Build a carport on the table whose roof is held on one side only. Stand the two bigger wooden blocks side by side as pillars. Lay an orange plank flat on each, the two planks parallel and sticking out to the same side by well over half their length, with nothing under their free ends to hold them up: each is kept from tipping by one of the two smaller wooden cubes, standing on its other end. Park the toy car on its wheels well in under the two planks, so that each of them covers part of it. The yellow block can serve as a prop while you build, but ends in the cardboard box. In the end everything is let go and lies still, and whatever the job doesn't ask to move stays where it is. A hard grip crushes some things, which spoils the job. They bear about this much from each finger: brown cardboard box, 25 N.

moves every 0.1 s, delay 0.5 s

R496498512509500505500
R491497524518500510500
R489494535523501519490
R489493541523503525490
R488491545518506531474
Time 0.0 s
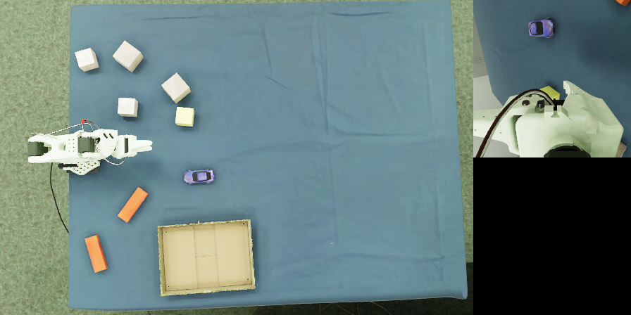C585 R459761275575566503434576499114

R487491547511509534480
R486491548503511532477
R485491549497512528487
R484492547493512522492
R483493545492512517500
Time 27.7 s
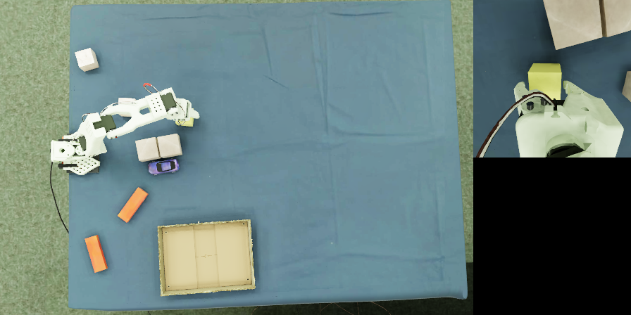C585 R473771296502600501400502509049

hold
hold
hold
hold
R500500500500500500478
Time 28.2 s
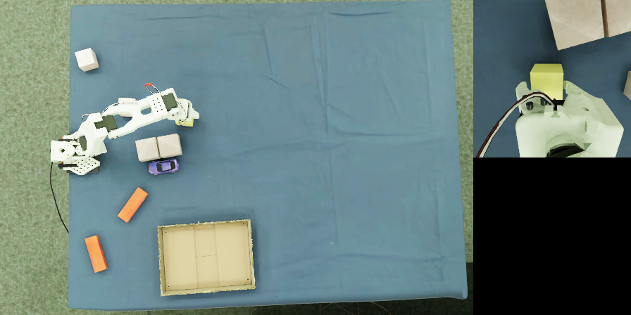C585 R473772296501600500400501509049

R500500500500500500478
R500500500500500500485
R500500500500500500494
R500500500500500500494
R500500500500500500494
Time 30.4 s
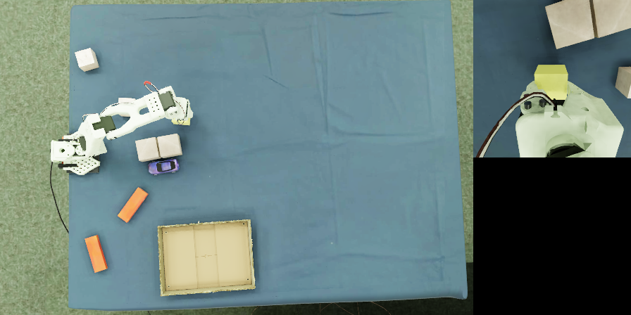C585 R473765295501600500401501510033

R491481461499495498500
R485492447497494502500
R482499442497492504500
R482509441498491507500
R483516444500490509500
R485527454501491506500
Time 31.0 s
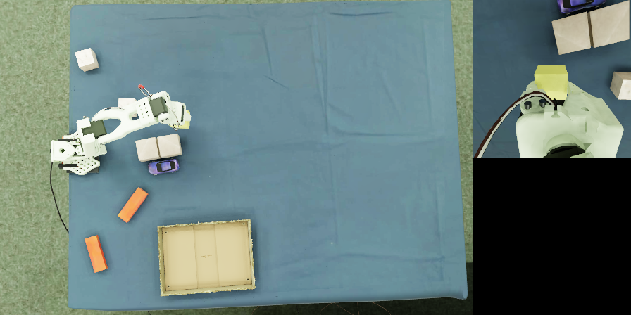C585 R472755287509600502400509505033

R488536464501492502500
R491536485501494503500
R495532501501497503500
R498522506501498501500
R499515505500498501500
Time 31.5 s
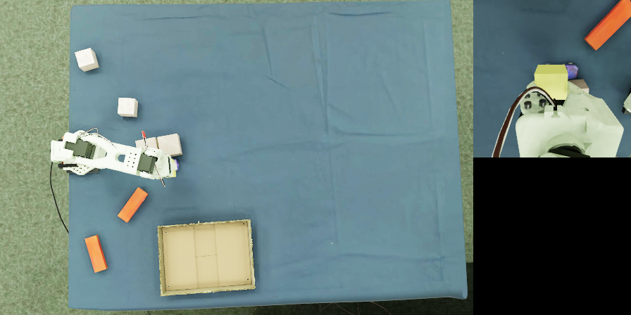C585 R464759257502600499401502486033

R500508503
R498505503
R498504502
R498504502
R499503502
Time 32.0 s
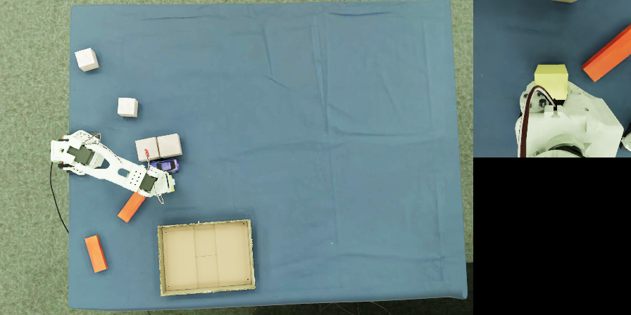C585 R462771253502600499402502482033

R499503502
R499502502
R499502501
hold
hold
hold
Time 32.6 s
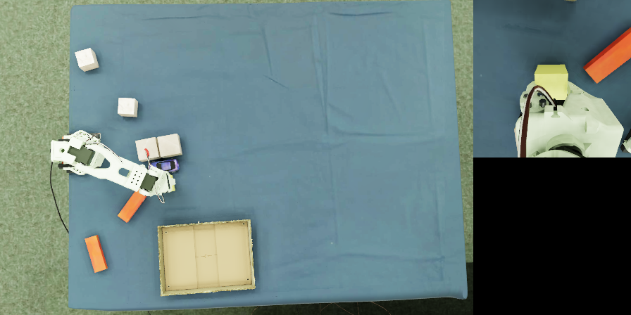C585 R462772253501600500402501481033

R499500500500500500519
R499499499500500500519
R496499498500501501515
R494497497
R497484496500500499500
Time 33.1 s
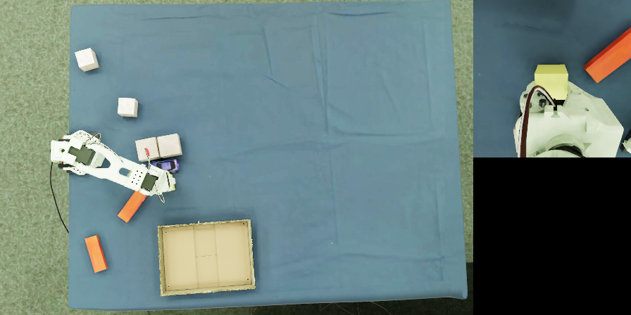C585 R462772254501600500402501481033

R501470494499501497500
R493465483498500496500
R479467473498499497500
R466482463499498499500
R460496458500497500500
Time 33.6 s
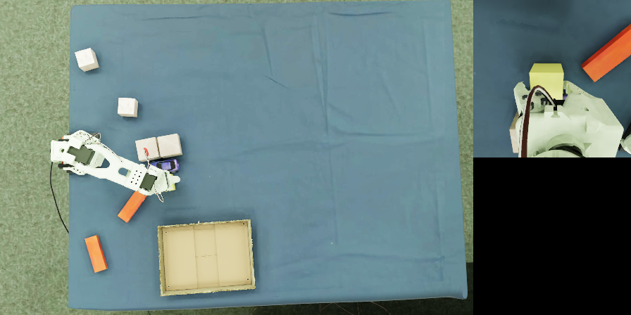C585 R460771254497600501402498480052

R458503453499498500500
R461505449497497499500
R460506452499497499500
R456506457501497500500
R458509462
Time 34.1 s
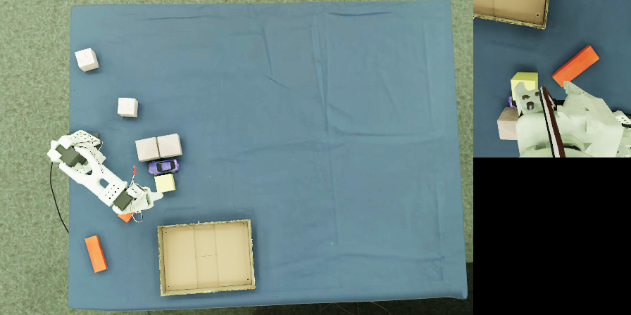C585 R448760239501600499403500476052

R462512466499499500500
R475515477
R485516485497499500500
R494509491497499500500
R496501496
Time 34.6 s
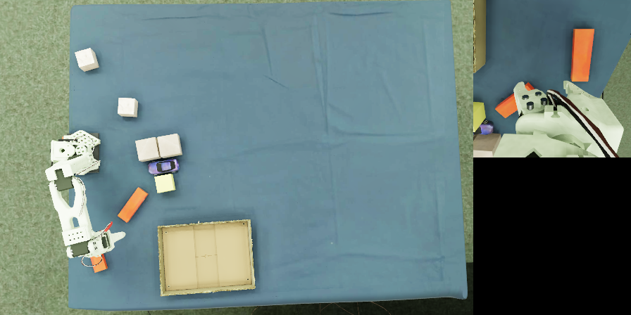C585 R426765217500600500404500471052

R499497497
R499498498
R498498498
R498498499
hold
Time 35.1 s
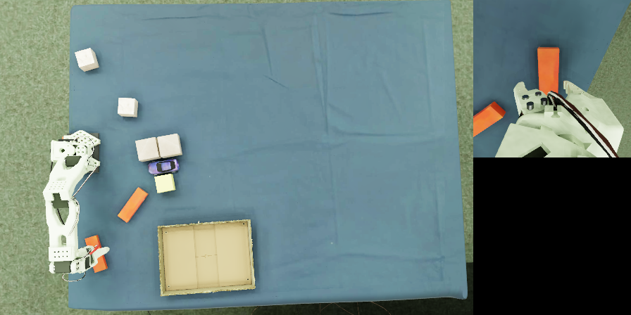C585 R419771210500600500405500469052

hold
hold
R503508501501500500500
R507517503503500500500
R508512504502500500485
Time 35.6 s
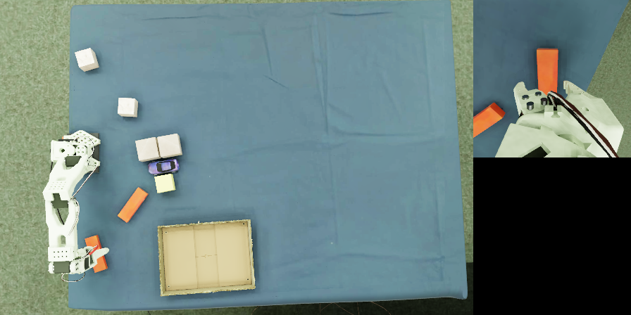C585 R418771210500600499405500469052

R508504504500500500485
R506499501499500500490
R503499501
hold
hold
hold
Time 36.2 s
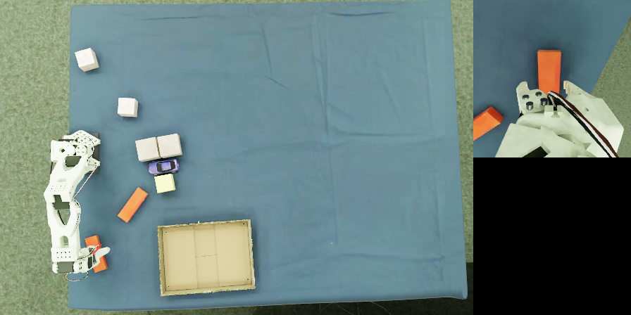C585 R420775210500600500406500467040

hold
hold
hold
hold
R500500500500500500462
R500500499500500500462
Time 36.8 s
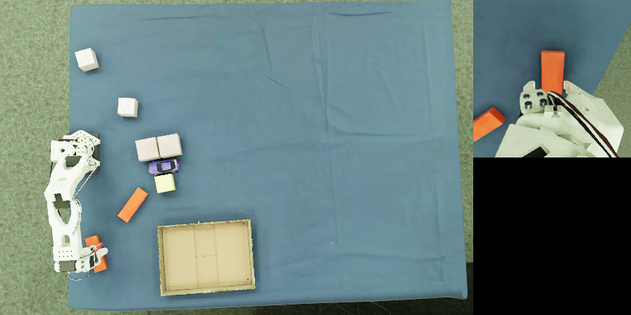C585 R420775210500600499405500467038

R500500500500500500472
R500500500500500500472
R500500500500500500472
R503492504
R506485509502501500490
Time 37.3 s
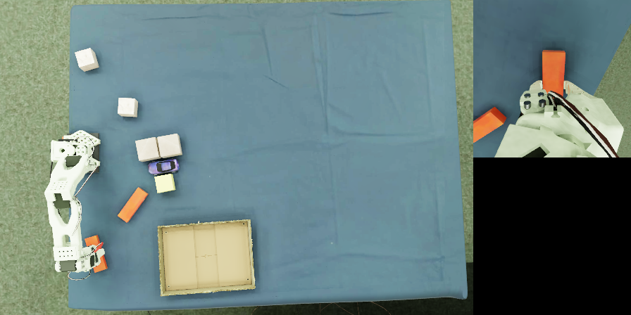C585 R420775211500600499405500468028

R513484514501501500490
R518488518499501500490
R516491517
R511494514499501500490
R505498508
R501499502
hold
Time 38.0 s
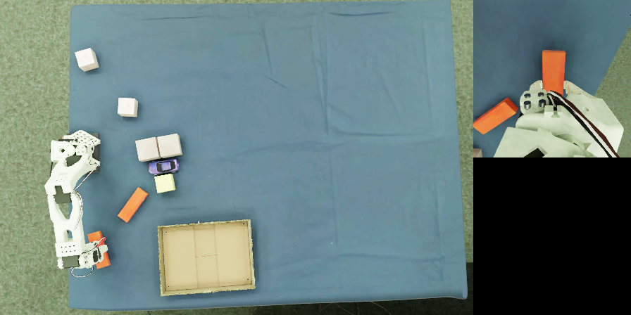C585 R426769216500600500405500469028

hold
R507499508499501500490
R514498517499502500490
R521497529500502500490
R522495537
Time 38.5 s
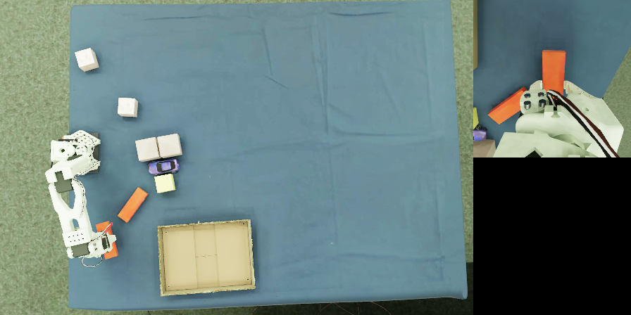C585 R429768220500600500405500469028

R522492548502502501490
R521490554503504502490
R520488556502503502490
R520487554501502502490
R522489547499502500490
R524492542
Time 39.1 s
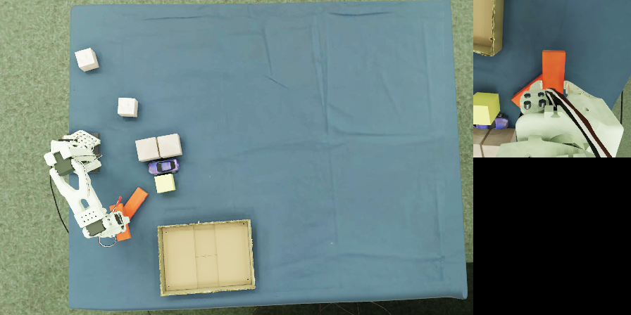C585 R440765235501600499403500475028

R517502529
R508514518500500501490
R503515508
R500511502500500501490
R500506499
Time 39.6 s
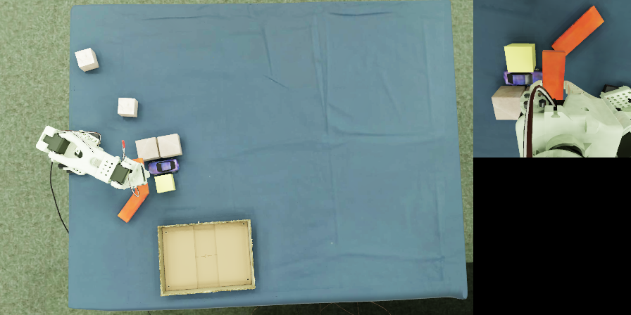C585 R452759262500600500402500480028

R499503499
R499502500
R499503500
R499503499
R499503499
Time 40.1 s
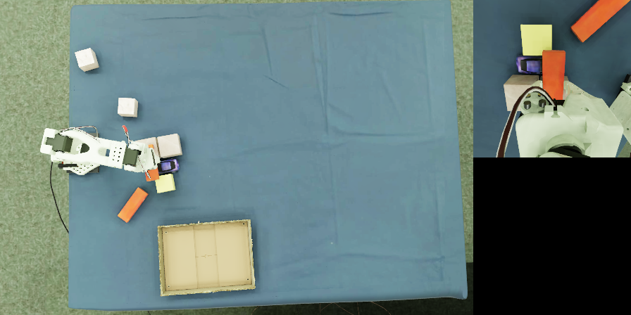C585 R455763266501600500402501480028

R499502500
R499502500
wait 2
R499501500500500500514
R499501500500500500514
R496499499500499501512
R495494498500499500500
R499484495500503498500
R503473491499509496500
R500476478498520495505
R492485466499529497505
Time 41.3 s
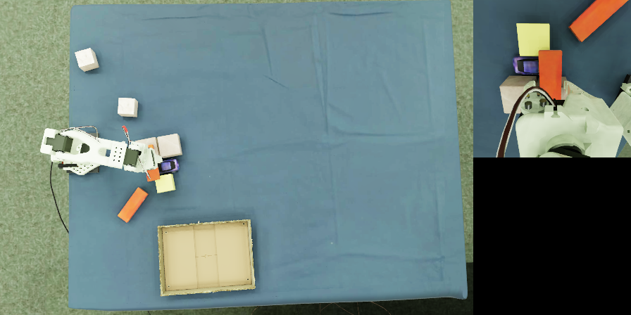C585 R454765266499600500402499480040

R481501460500537500510
R476512458500541500508
R475522466500536501505
R477526474501529501500
R487523486500516500500
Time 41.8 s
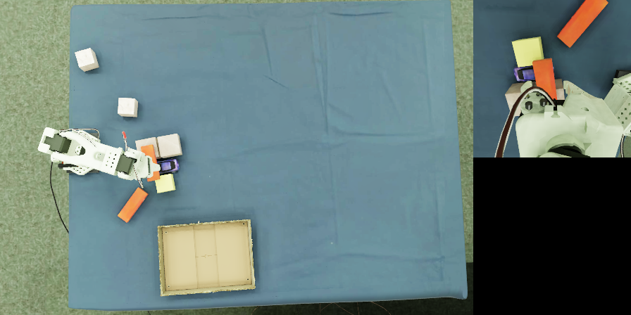C585 R451759258499600500400499505044

R496518494499505499500
R500509498
hold
R501498499
R500498499
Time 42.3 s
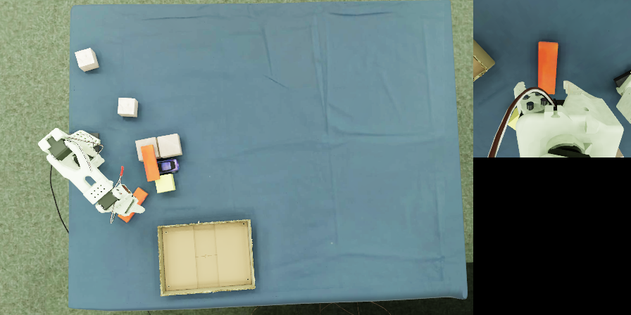C585 R441769242500600500418499557051

R500498499
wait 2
R501506500
R500514501500500500500
R504510499500499500486
R509502496499499499486
R508499495498500499489
R505499497
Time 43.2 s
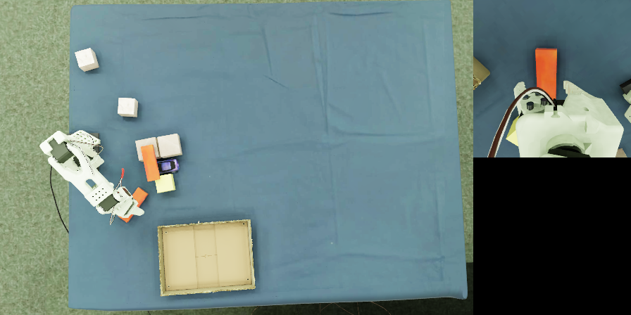C585 R441772241501600499418501557051

R502499499
R502499499
R502499499
R502499499
hold
